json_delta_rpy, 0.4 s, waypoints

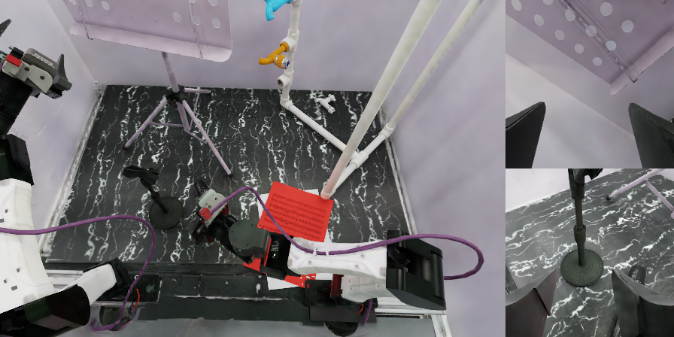R 155 99 220, 56 82 -6, 83 -56 1, 55. L 357 362 522, 93 -28 23, 0 -62 -78, 83. Camera -89 -39 878, 49 -1 -87, 2 -100 3

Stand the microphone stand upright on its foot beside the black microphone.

{"right": {"position": {"x": -4.0, "y": -11.3, "z": -31.6}, "rotation": {"roll": -5.5, "pitch": 3.6, "yaw": 0.9}, "grip": 0.65}, "left": {"position": {"x": -0.2, "y": -0.9, "z": 0.4}, "rotation": {"roll": 0.3, "pitch": -0.1, "yaw": -0.2}, "grip": 0.94}}
